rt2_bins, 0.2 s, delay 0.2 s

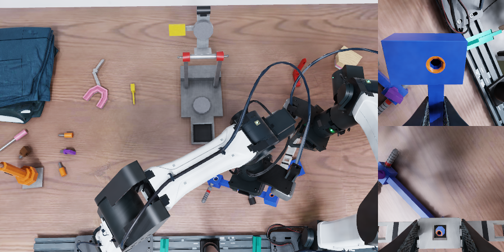R 261 -218 107, -6 42 -91, 82 -50 -28, 34. L 127 -98 134, -39 -24 -89, -85 46 25, 11. Camera 22 55 891, 33 0 -94, -1 -100 0

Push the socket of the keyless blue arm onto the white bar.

0 128 127 128 128 127 127 255 127 128 128 129 128 128 255
